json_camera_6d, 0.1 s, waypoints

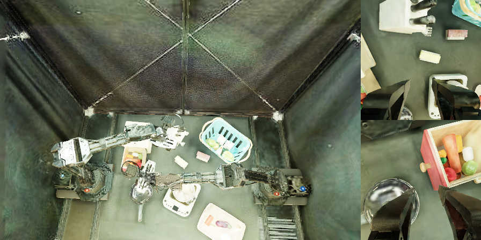R -209 276 1120, -57 10 82, 33 -88 33, 34. L -65 134 1094, 23 40 89, 89 27 -35, 34. Camera 1259, 0 -43 -90
{"right": {"position": [-0.209, 0.276, 1.120], "rotation": [-0.758, -0.455, -0.468, 0.325, -0.885, 0.334], "gripper": 0.034}, "left": {"position": [-0.065, 0.134, 1.094], "rotation": [0.385, -0.874, 0.295, 0.894, 0.274, -0.355], "gripper": 0.034}}

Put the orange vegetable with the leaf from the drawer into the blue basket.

{"right": {"position": [-0.208, 0.276, 1.120], "rotation": [-0.759, -0.458, -0.462, 0.328, -0.883, 0.337], "gripper": 0.034}, "left": {"position": [-0.114, 0.153, 1.107], "rotation": [0.323, -0.859, 0.396, 0.938, 0.234, -0.257], "gripper": 0.035}}
